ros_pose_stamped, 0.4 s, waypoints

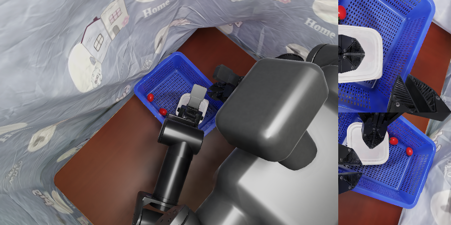R 222 -179 199, 47 15 -87, 35 -94 3, 13. L 243 -98 131, 20 -44 -88, -93 -38 -2, 0. Camera 122 172 1273, 15 -16 -98, -73 -68 0
right_pose: {position: {x: 0.2224, y: -0.1787, z: 0.1986}, orientation: {x: -0.950, y: -0.176, z: -0.256, w: 0.033}}
right_gripper: {position: 0.0126}
left_pose: {position: {x: 0.2428, y: -0.0976, z: 0.1311}, orientation: {x: 0.802, y: -0.543, z: 0.211, w: 0.132}}
left_gripper: {position: 0.0000}

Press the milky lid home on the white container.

right_pose: {position: {x: 0.2224, y: -0.1786, z: 0.1986}, orientation: {x: -0.950, y: -0.176, z: -0.256, w: 0.034}}
right_gripper: {position: 0.0118}
left_pose: {position: {x: 0.2336, y: -0.0899, z: 0.1286}, orientation: {x: 0.802, y: -0.542, z: 0.210, w: 0.133}}
left_gripper: {position: 0.0001}
